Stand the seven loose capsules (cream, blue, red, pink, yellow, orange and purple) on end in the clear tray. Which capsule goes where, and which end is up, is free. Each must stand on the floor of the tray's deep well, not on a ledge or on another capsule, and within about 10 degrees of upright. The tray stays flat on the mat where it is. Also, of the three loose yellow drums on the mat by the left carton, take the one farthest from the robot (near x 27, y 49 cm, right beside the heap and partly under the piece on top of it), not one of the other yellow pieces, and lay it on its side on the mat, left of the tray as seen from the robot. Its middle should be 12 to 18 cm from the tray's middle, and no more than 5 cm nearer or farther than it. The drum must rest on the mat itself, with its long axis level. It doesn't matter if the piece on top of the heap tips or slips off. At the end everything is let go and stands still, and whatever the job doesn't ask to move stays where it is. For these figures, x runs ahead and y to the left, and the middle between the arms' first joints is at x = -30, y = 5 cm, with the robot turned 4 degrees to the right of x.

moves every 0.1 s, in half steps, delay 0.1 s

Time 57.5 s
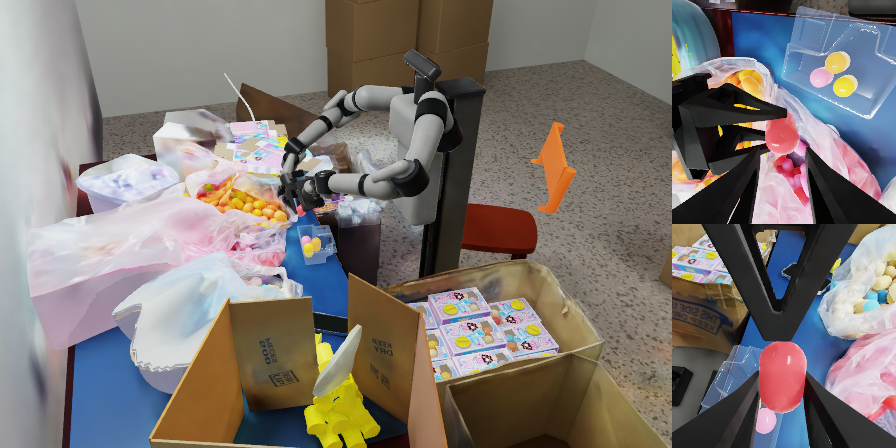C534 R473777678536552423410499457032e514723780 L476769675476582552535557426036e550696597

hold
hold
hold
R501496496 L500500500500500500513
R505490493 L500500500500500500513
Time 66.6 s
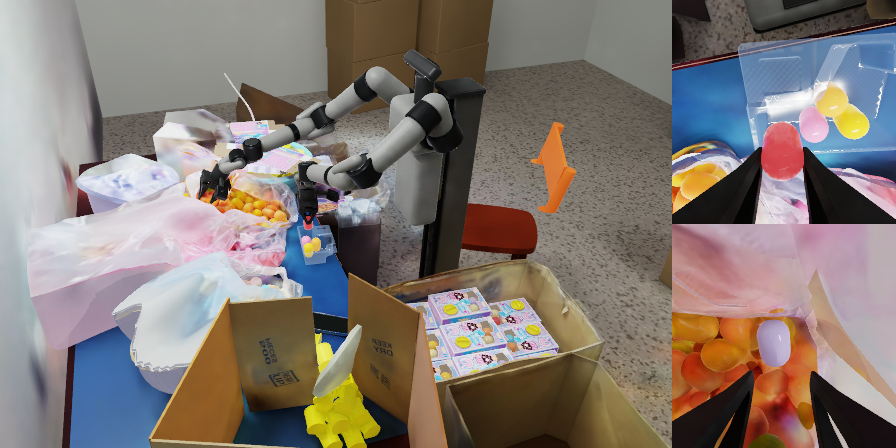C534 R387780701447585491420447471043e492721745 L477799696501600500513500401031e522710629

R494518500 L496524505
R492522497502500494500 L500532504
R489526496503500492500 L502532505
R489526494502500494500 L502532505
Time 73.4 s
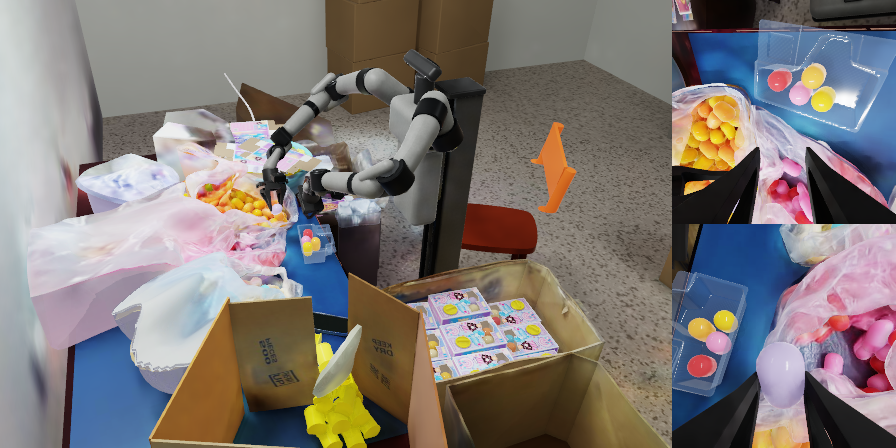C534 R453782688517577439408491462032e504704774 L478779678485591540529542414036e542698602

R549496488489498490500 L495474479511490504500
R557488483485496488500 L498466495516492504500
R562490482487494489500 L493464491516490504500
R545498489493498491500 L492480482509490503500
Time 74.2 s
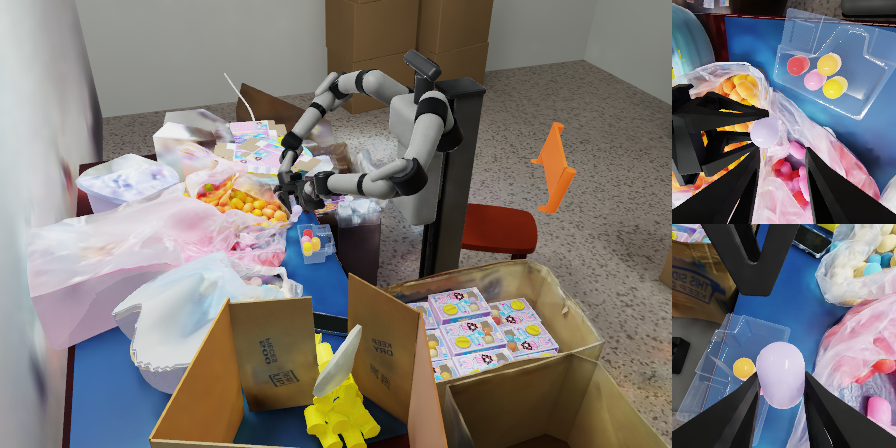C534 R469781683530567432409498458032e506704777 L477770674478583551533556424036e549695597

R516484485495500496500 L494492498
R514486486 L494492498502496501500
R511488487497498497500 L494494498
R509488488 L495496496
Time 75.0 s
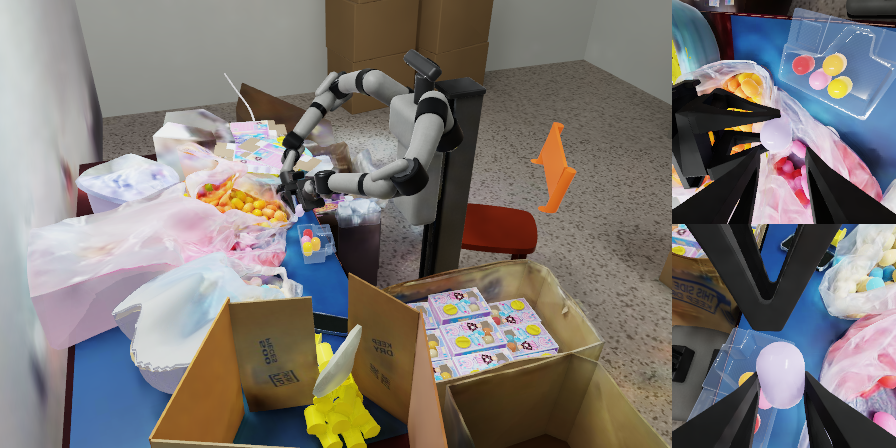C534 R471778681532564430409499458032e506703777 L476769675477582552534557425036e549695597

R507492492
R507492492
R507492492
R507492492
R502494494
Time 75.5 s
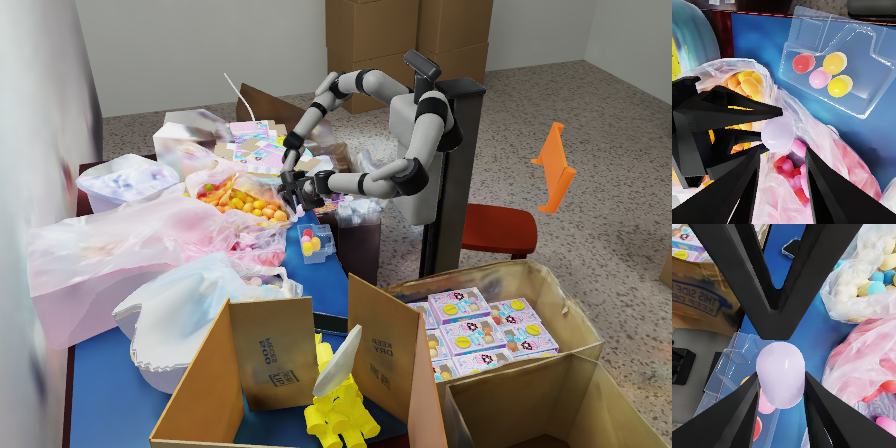C534 R473778680533563430410499457032e506703777 L476769675477582552535557426036e550695597

R499496497
hold
hold
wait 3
R504494495 L500500500500500500513
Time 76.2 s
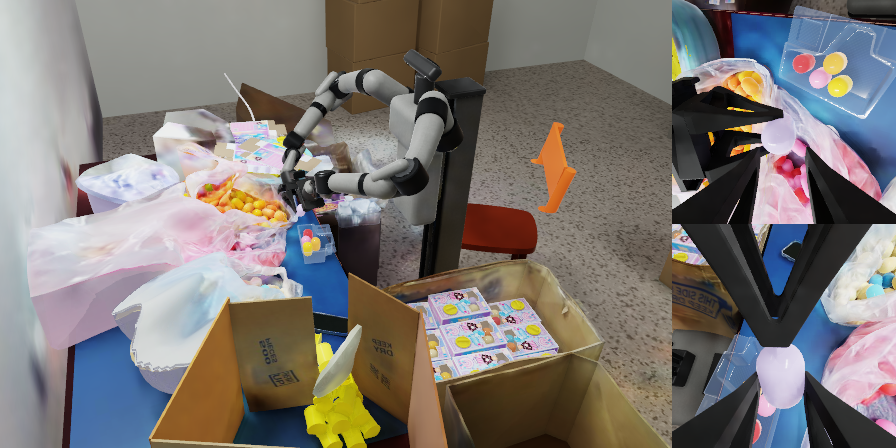C534 R473777679533563430410499457032e506703776 L476769675477582552535557426036e550695597

R505490491 L500500500500500500513
R506484489 L500500500500500500507
R505486491
R505488493
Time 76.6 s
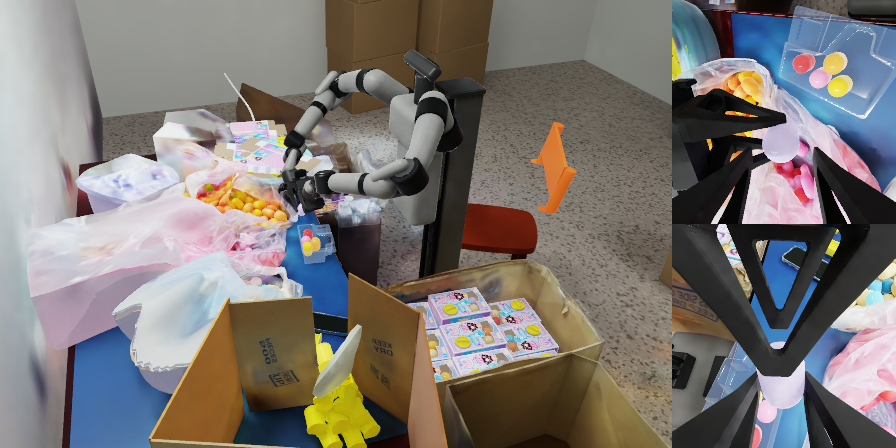C534 R474775677533563429410499457032e506702776 L476769675477582552535557426048e550695597

R503492497
R503494499
R503496499
R500496500
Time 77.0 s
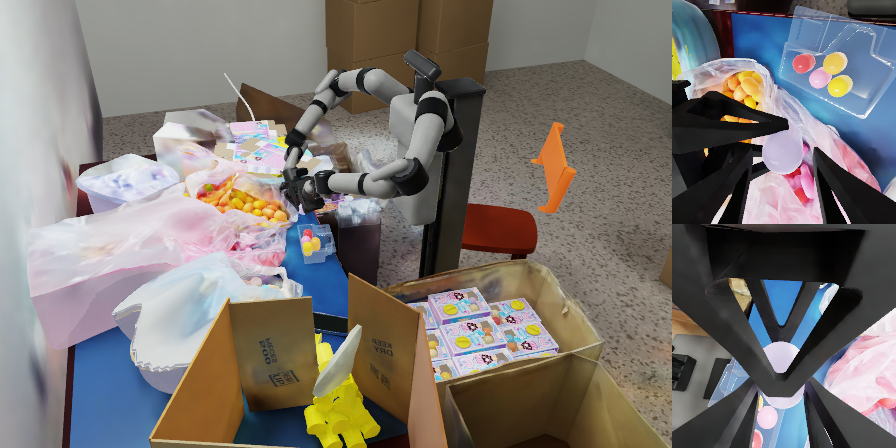C534 R475773675533563429410499457032e506701776 L476769675477582552535557426048e550695597

R500496500
R503494499
R503496499
hold
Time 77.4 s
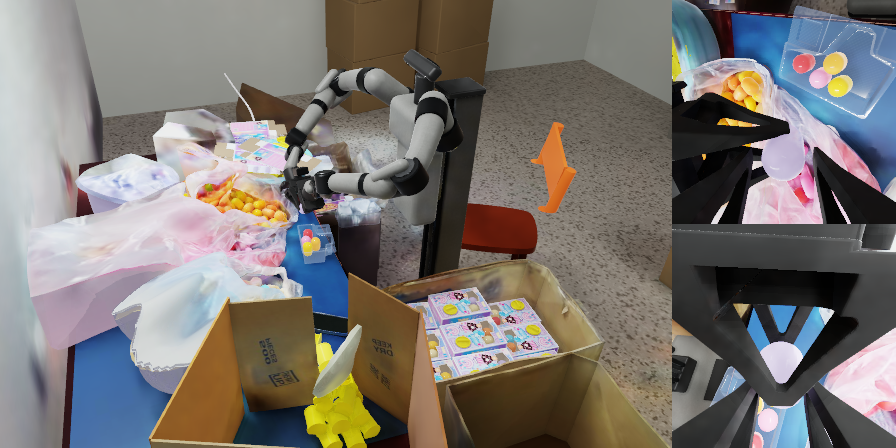C534 R476771675533563429410499457032e506701776 L476769675477582552535557426048e550695597

R499502504
R499502504
R499502504
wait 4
L500500500500500500495
L500500500500500500495
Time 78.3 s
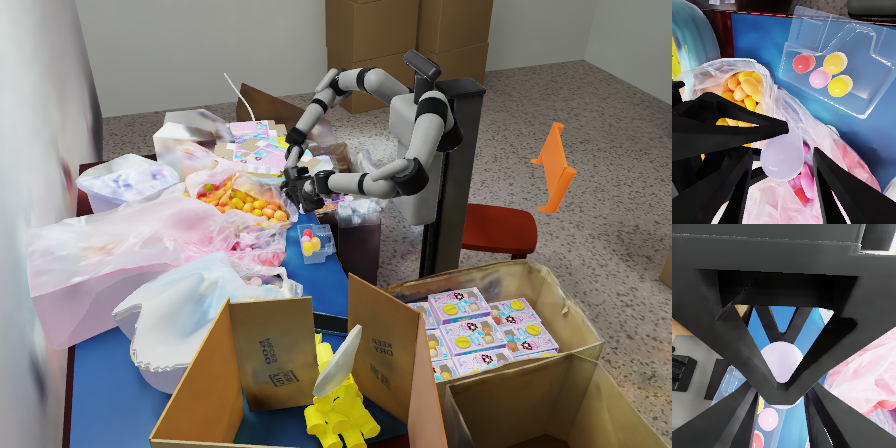C534 R476771675533563430410499457032e506701776 L476769675477582552535557426047e550695597

L500500500500500500490
L500502500500500500490
L500500500500500500490
L500500500500500500490
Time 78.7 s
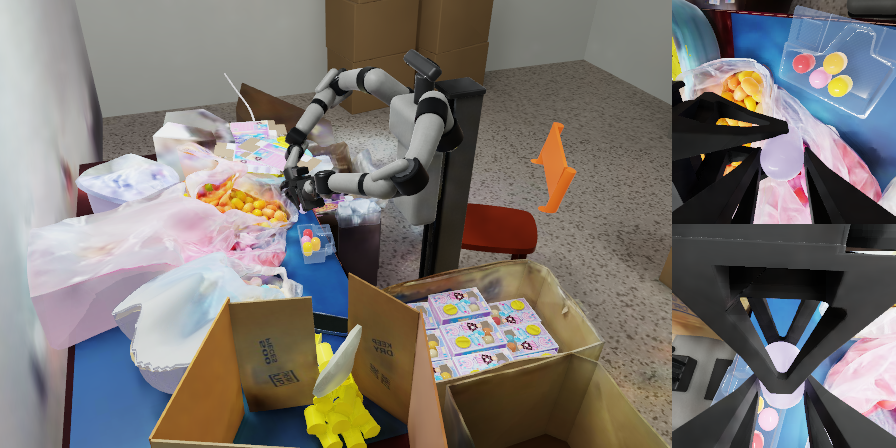C534 R476771675533563430410499457032e506701776 L476769675477582552535557426033e550695597

L500500500500500500490
L500502500500500500490
L500500500500500500495
L500500500500500500495
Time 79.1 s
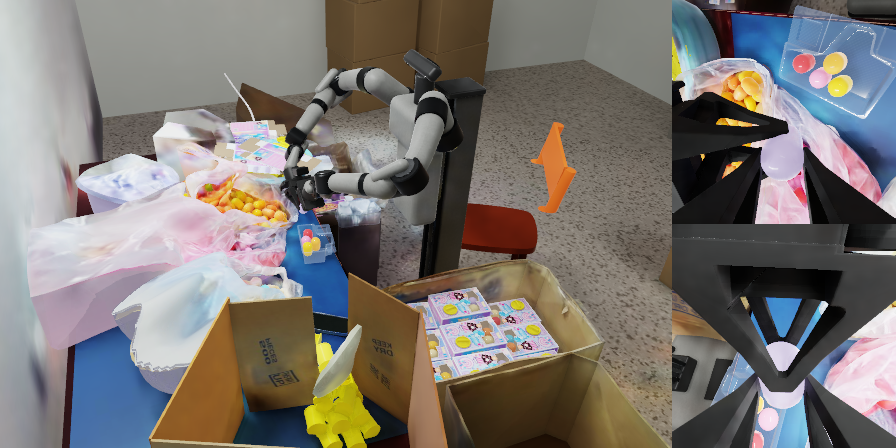C534 R476771675533563430410499457032e506701776 L476769675477582552535557426032e550695597

L500500500500500500495
L500500500500500500505
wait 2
R496494505500498500516
R493490512500498500516
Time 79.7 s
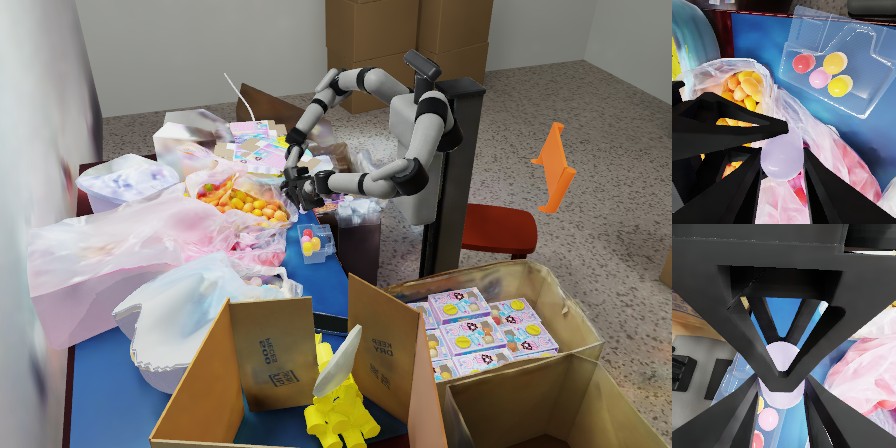C534 R476771675533563430410499457034e506700777 L476769675477582552535557426032e550695597

R489484519499498502511
R485480524499496504500
R481476527500494506500 L501504498499494497500
R478478532499492508500 L501508498498488495500
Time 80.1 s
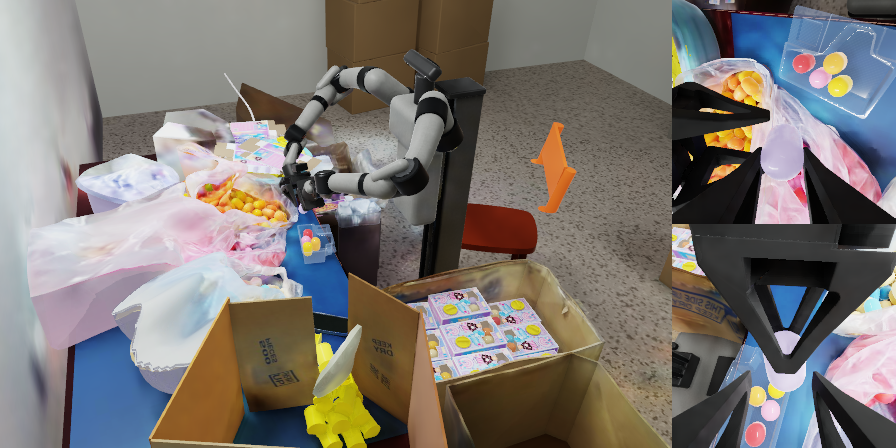C534 R475769679534563430410499455047e507698778 L475769675476582552535557426032e550695597

R474484535498488512500 L508518496495480490500
R474488535499486515500 L512524496495472485500
R478494532498484516500 L517530495494468483500
R478496530498484516500 L513528494494466483500
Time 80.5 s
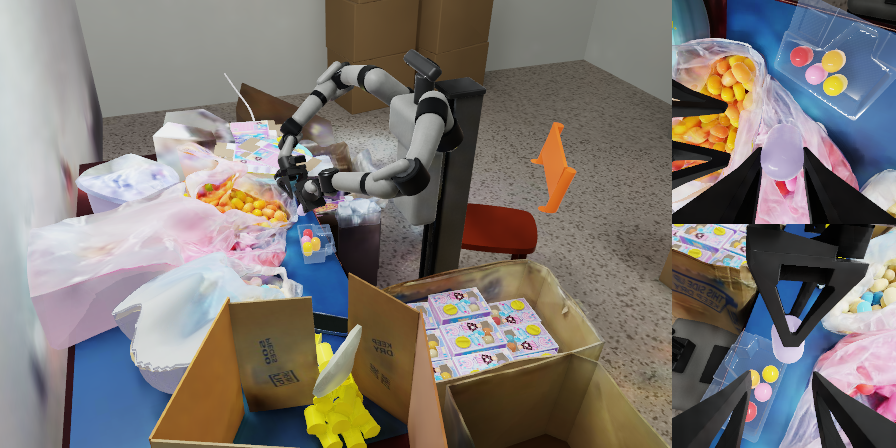C534 R471765684534564431415491448047e508695779 L475771673472585545551553432032e550695597

R478498532498484516500 L515530495494466481500
R481500534498482516500 L515530499494468481500
R481500534498482516500 L516532502492468482500
R482500532498482516500 L517530506494468483500
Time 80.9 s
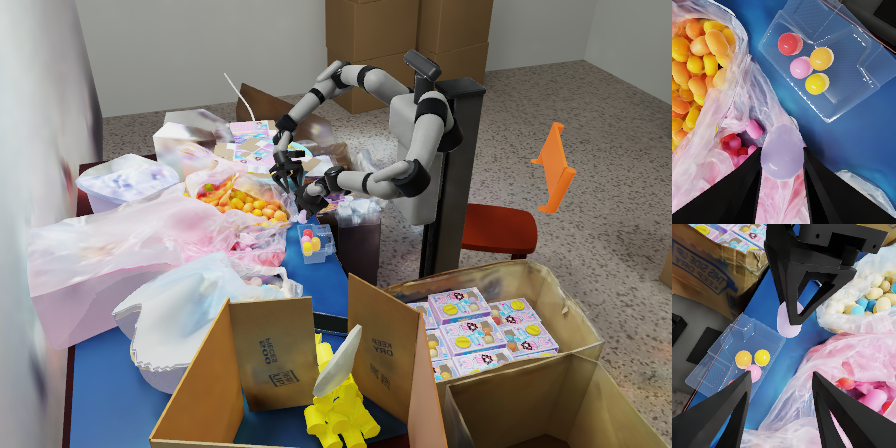C534 R467764689535566433423479439047e509695779 L475776670472590532573542446032e550697597

R482500532498482516500 L517528511496468482500
R482502532498482516500 L517528506494468481500
R480500531498482516500 L516528508494470481500
R483500530498482516500 L517528511495470483500
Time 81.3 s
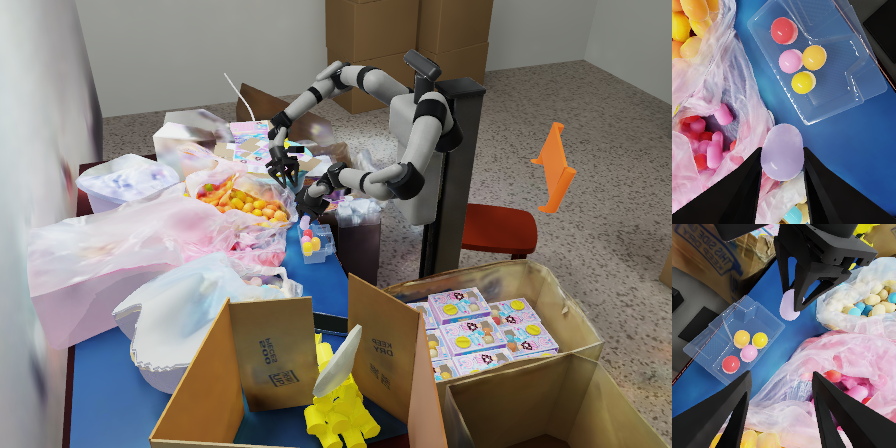C534 R463762696534569436434469432047e508696780 L477780669476595521589530465032e547700599

R483500528496482516500 L516530508495468483500
R484500526497482514500 L517532506494468481500
R482502525499484515500 L514530507494468481500
R483502524499482515500 L512528507494468483500
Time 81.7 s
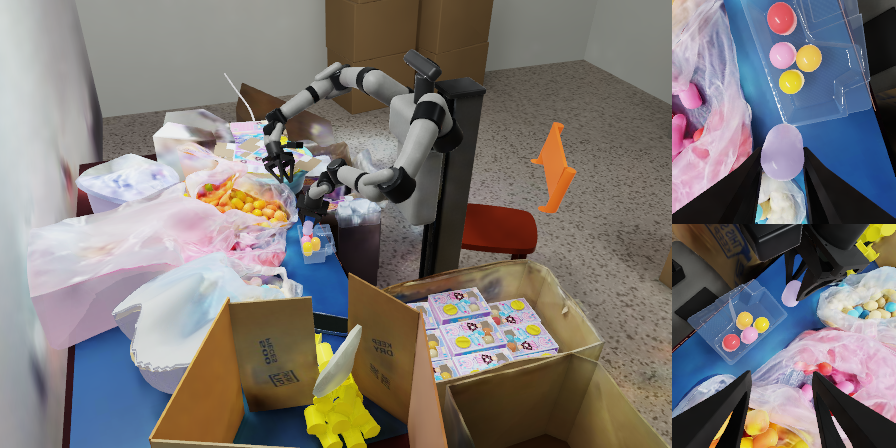C534 R459761701534571438446461426047e508697779 L479786668482598511597519488032e542705603

R488502521498484512500 L514528507496468482500
R489504517498488510500 L510526508495468483500
R493504512500492506500 L506528507497474486500
R495504509500494504500 L507528511498482489500
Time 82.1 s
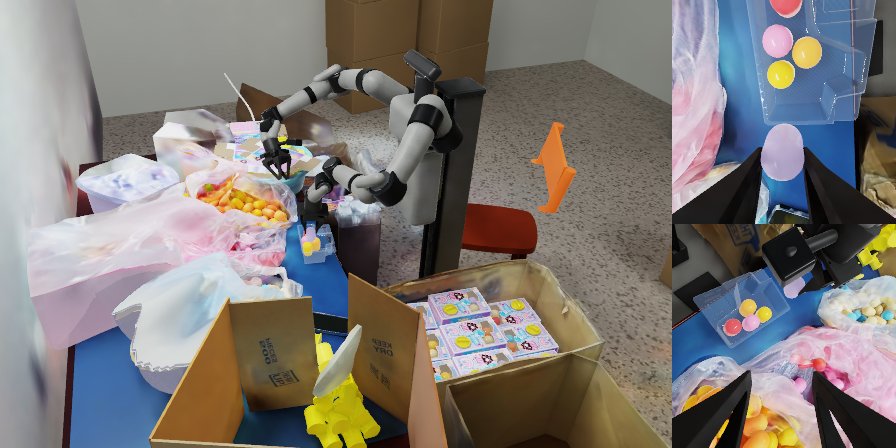C534 R457761705534572440456456422047e506699778 L481791667492600503599508511032e537711608

R498504506500496504500 L505524508499486491500
R498504506 L505518510500488494500
R499504504 L503512510500492496500
R497502501 L502512507501496496500
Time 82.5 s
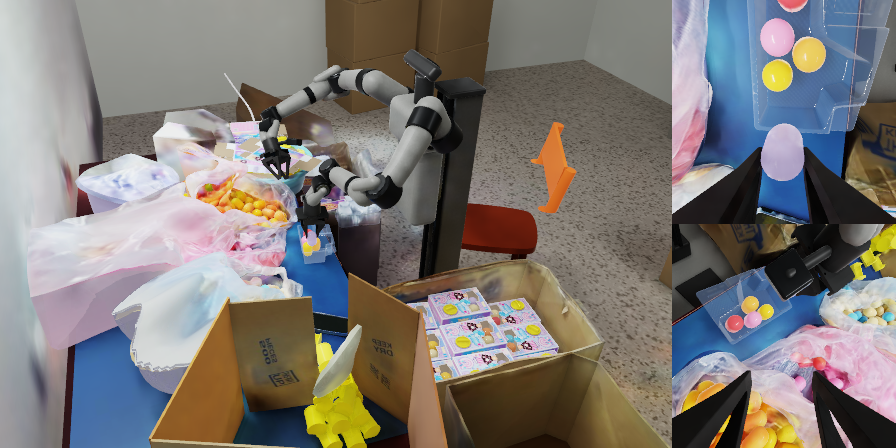C534 R457761706534573440458455421047e506700778 L481795667497600500598503521032e535715612

R497502503 L502512507501496496500
R499502504 L502512505
R499504502 L503512510499496497500
L501512509499496497500
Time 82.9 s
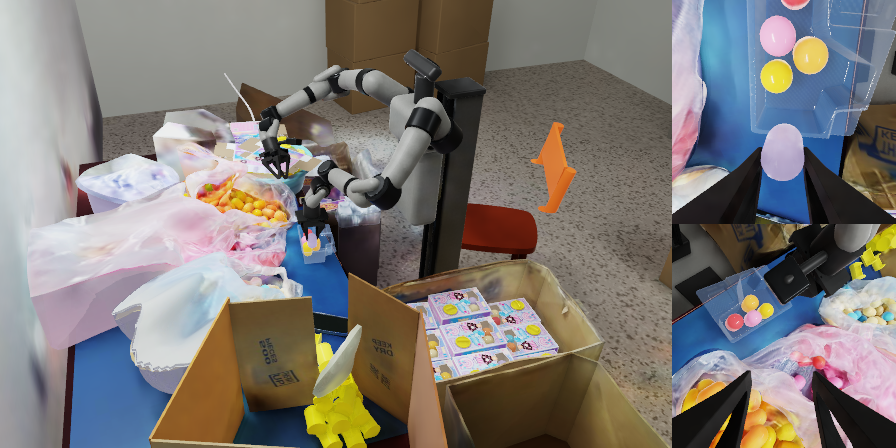C534 R456761706534573441458455421047e506700778 L482797667498600500597502524032e534717613

L501508509
L502504507
L500502504
L500502504
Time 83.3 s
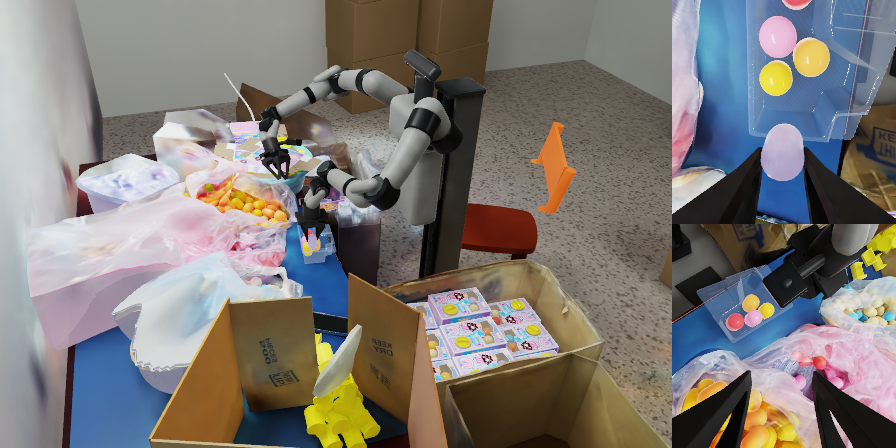C534 R456761706534573441459455421047e506700778 L482798667499600499597501526032e534718614

L502502505
L500502504
L500502504
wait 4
L499502504504500501500
L498504506505502504500
L493512506506504507500
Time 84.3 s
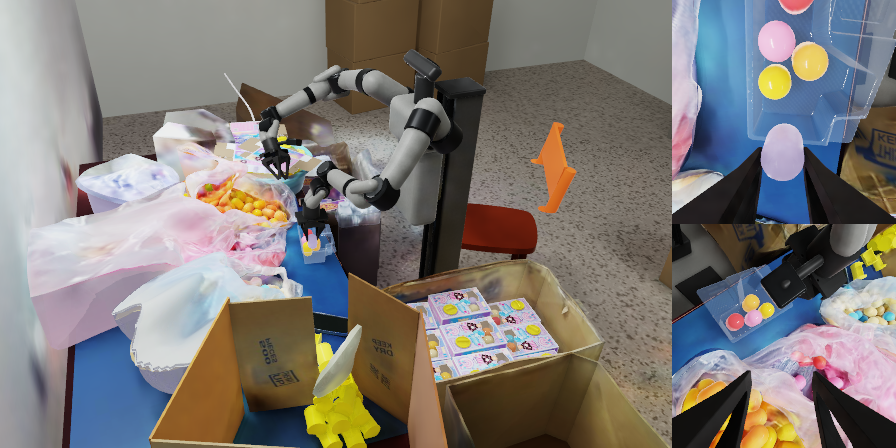C534 R456761706534573441459455421047e506700778 L482798669499600501597501526032e534719614

L494516504506504507500
L495524496502502505500
L496528494
L498530495
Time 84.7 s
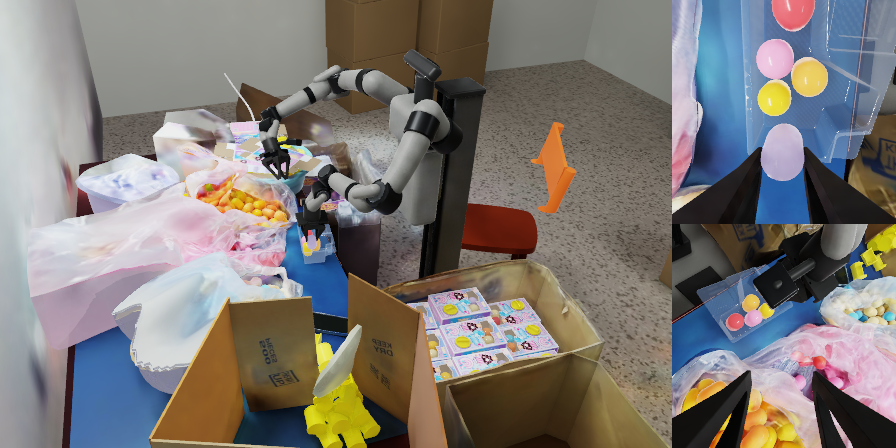C534 R456761706534573441459455421047e506700778 L481802670496600504597503523032e535722614

L499530497
L497528501
L497526501
L499518502
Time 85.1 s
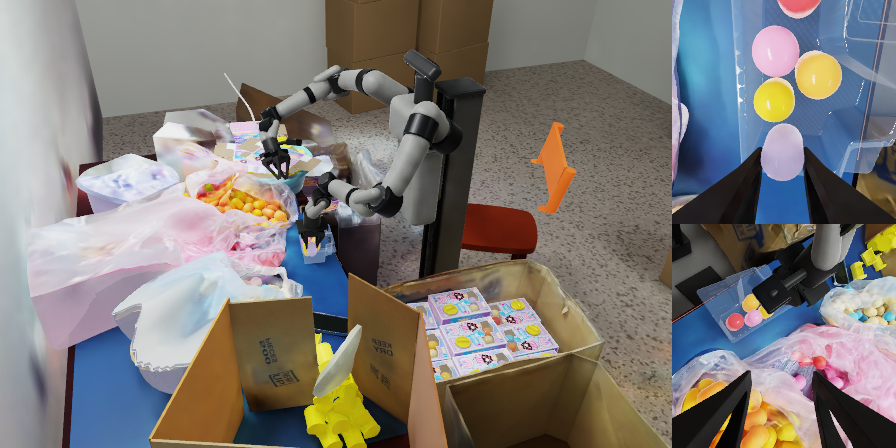C534 R456761706534573441459455421047e506700778 L481808669496600504597503524032e536725615

L499514502
L497512501
L497512501
L497512501
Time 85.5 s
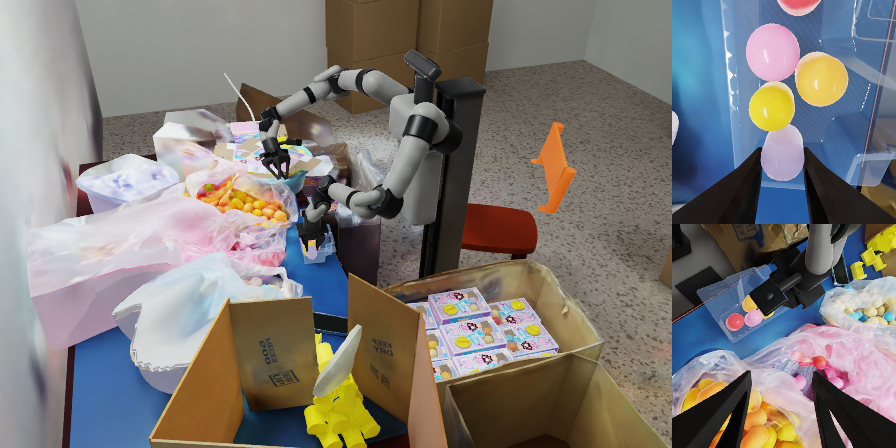C534 R456761706534573441459455421047e506700778 L481811669496600504597503524032e537727615

L497508501
L497506501
L496508499
L498506499
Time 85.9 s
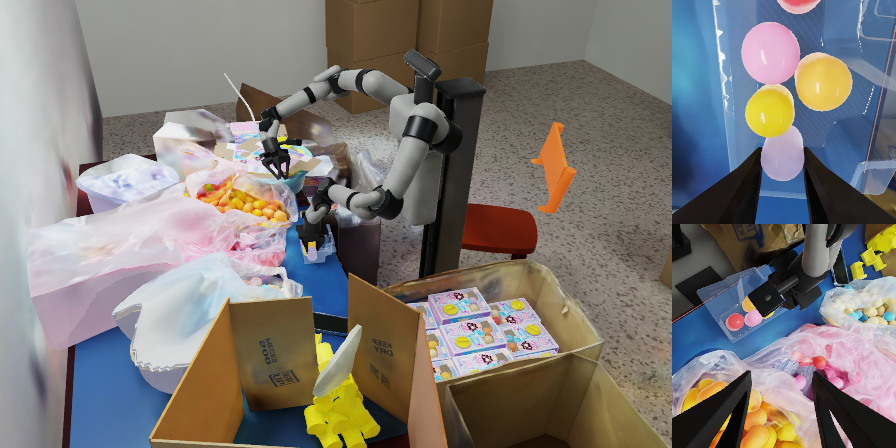C534 R456761706534573441459455421047e506700778 L481813669496600504597503524032e537727616

hold
hold
hold
L497500501501500503514
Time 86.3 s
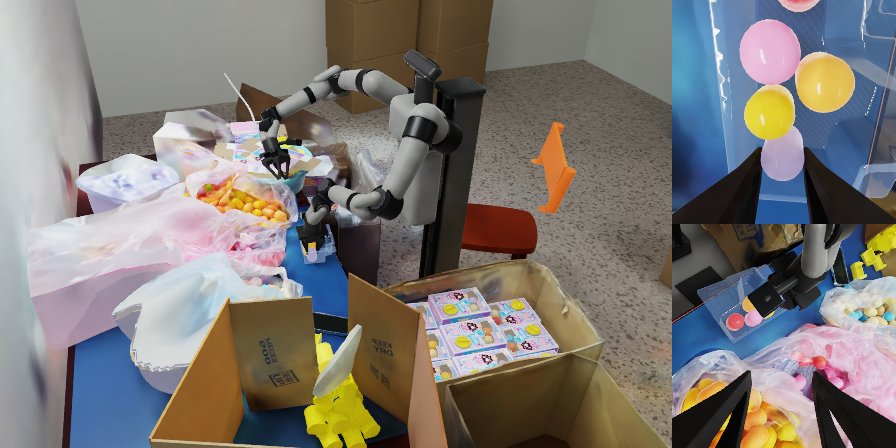C534 R456761706534573441459455421047e506700778 L481813669496600504597503524032e537728616

L497500501501500503505
hold
hold
hold
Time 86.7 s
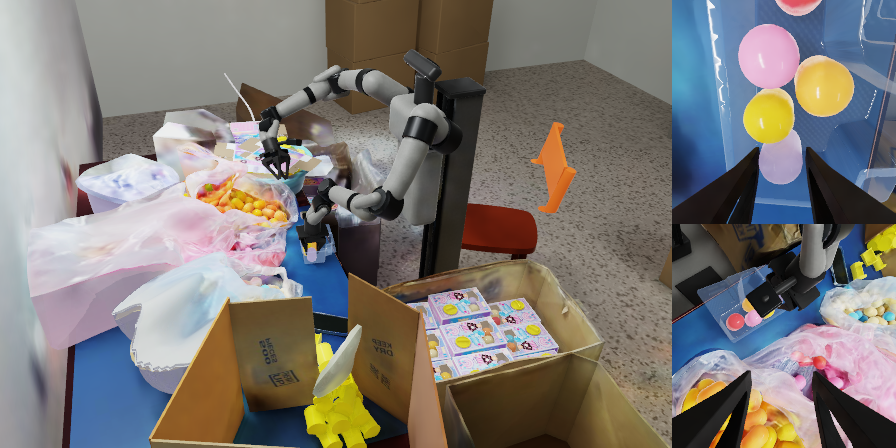C534 R456761706534573441459455421047e506700778 L481814670496600504597503524036e537728616

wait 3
L499498497
L500496496
L500494494
L501492492
L500488494
